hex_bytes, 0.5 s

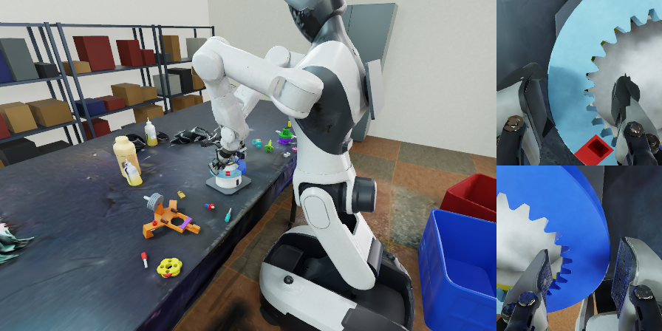R -58 580 1147, 1 100 1, 66 -1 75, 49. L -144 579 1045, -37 87 32, 66 0 75, 50. Camera 684, 0 47 88, 100 0 0

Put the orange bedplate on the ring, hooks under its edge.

7F68017457FF7F780097680180874C8047FD7FA948
